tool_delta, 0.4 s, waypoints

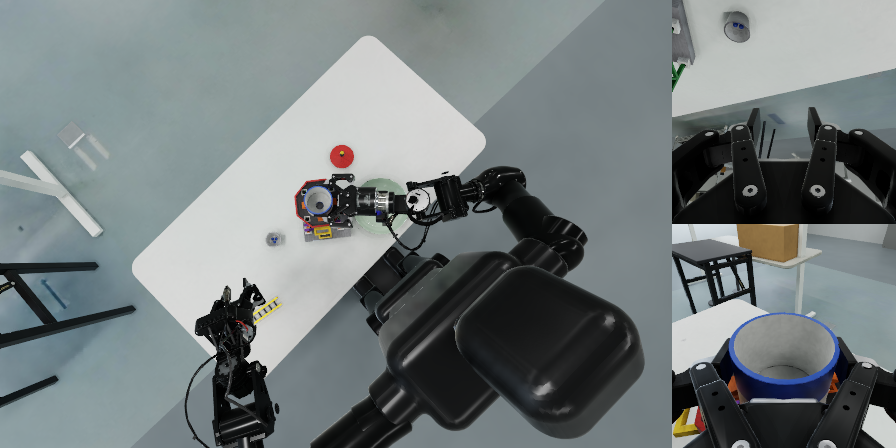R -60 903 154, -97 22 5, 5 -1 100, 77. L -265 899 -72, -25 77 59, -92 0 -39, 47. Camera 1173, -1 99 10, 100 1 0

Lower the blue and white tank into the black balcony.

R494499502500500500497 L500500500500500500501
